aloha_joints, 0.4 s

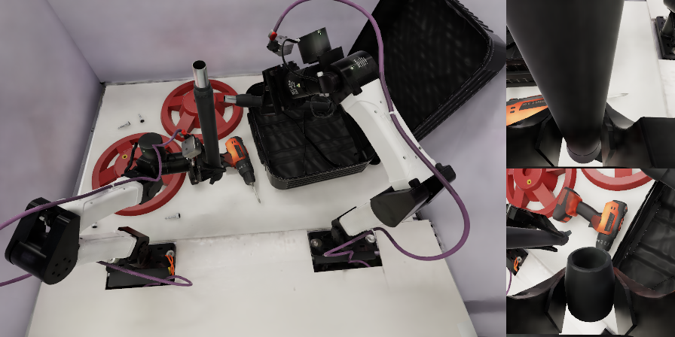R joints 26 81 102 -63 -20 5, 269 -99 343, 46 61 -64, 59 -75 -30, 45. L joints -29 68 25 32 53 12, 214 43 177, 14 -98 -11, -99 -13 -5, 35. Camera -200 -33 870, 49 -2 -87, -7 -100 -2
[-0.499, 1.191, 0.437, 0.562, 0.931, 0.207, 0.37, 0.461, 1.410, 1.772, -1.108, -0.352, 0.093, 0.48]

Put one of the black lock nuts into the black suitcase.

[-0.500, 1.193, 0.432, 0.561, 0.932, 0.205, 0.00, 0.368, 1.463, 1.535, -1.143, -0.203, 0.007, 0.00]
